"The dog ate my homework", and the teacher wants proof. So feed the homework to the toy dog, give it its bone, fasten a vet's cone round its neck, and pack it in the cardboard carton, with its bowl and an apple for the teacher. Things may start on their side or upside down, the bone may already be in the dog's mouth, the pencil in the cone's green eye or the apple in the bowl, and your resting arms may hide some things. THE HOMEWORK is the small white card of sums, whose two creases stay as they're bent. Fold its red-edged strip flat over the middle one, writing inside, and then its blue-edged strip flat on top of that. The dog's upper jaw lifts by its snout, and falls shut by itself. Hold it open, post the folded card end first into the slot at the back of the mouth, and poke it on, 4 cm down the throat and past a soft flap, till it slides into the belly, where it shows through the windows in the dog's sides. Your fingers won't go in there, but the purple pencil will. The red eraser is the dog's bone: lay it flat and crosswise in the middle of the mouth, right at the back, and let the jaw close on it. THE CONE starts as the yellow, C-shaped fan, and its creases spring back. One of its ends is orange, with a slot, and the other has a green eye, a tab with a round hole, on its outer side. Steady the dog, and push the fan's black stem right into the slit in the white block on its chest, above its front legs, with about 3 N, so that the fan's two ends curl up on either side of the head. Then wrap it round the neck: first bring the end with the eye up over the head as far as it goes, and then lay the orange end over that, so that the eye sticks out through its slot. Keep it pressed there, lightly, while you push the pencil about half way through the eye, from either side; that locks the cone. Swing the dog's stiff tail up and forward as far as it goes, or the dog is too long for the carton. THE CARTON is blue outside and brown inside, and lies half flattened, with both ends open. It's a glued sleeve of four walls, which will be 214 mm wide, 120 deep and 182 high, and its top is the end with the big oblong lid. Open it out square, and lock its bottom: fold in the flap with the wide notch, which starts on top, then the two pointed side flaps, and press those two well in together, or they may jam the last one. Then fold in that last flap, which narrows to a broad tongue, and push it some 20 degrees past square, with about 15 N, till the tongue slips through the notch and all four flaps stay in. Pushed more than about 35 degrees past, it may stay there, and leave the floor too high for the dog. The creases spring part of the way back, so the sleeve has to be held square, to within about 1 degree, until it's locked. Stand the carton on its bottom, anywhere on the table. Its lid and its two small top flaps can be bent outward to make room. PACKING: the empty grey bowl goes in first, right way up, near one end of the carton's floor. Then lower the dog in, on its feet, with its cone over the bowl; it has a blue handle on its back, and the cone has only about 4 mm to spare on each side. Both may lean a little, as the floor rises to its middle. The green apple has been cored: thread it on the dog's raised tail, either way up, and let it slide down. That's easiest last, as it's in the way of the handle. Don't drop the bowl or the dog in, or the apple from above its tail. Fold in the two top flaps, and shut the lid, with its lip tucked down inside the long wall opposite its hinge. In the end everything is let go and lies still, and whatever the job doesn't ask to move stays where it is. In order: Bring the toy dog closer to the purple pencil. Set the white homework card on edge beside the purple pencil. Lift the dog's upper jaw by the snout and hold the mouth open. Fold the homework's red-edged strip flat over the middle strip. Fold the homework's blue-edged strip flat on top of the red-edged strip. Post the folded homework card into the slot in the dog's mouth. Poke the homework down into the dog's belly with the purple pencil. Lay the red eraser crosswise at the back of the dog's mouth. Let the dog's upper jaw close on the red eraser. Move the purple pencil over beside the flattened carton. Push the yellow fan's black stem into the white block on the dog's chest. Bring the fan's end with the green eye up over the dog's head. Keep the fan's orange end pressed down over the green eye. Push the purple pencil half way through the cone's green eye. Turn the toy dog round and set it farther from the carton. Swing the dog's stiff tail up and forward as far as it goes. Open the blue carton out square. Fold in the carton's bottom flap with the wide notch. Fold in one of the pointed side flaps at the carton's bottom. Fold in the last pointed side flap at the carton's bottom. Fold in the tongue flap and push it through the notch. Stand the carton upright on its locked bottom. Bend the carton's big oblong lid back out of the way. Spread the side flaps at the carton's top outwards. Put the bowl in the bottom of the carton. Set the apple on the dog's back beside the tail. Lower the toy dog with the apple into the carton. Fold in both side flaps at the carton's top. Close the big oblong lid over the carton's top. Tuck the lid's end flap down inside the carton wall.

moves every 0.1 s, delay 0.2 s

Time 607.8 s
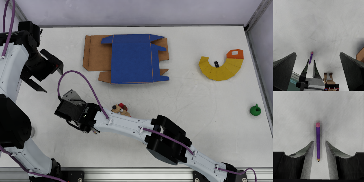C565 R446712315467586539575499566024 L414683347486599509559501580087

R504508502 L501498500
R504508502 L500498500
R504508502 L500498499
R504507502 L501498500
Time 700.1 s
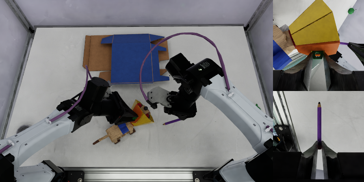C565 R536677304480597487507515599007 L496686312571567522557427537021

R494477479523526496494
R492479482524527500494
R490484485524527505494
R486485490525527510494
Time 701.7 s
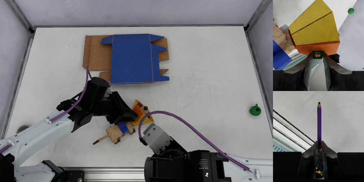C565 R526677279479581555570474566007 L496686312571567522557427537021

R462498510507512532493
R463495515505510529493
R467489514504507525493
R471486517504505521493
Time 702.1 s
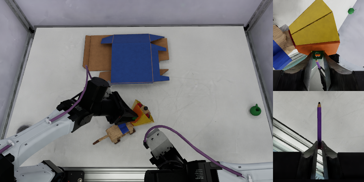C565 R520685278471573562580483557007 L496686312571567522557427537021

R475483519504504517493
R478484520504503514493
R481484517504502512493
R482486514503500510493
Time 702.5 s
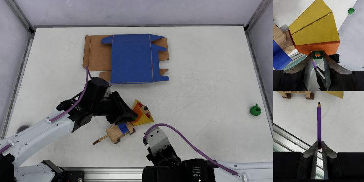C565 R516686281466569564584491554007 L496686312571567522557427537021

R484488513503500509493
R484488513502499509493
R484489513502499509493
R484488510501499508493
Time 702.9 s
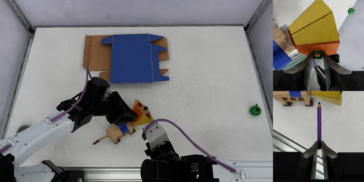C565 R514686284466567566585492552007 L496686312571567522557427537021

R484487506501498508493
R485487504501498508493
R485485503501498509493
R486484504501499510493
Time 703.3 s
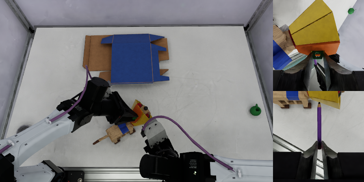C565 R514687286467567566585492552007 L496686312571567522557427537021

R486484504501499510493
R487484504502499510493
R487484504502499509493
R487485504502499509493
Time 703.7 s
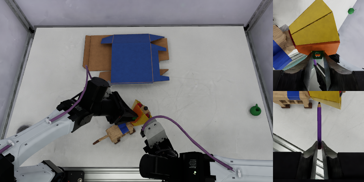C565 R514687286466567566585492552007 L496686312571567522557427537021

R488485504502500509493
R488484504502500509493
R488484504502500509493
R488485505502500509493
R488485505502500509493
R488484505501500509493
R488485505501500509493
R488485504502500509493
R487485504502499509493
R487484504502499509493
R488485505501500509493
R488485504501500509493
R488485504501500509493
R488485504501500509493
R488485504501500509493
R488485504502500509493
R488485504502499509493
R486481504502499511493
R486477505501500512493
R484474506501500514493
R483471507502499515493
R482472509502499514493
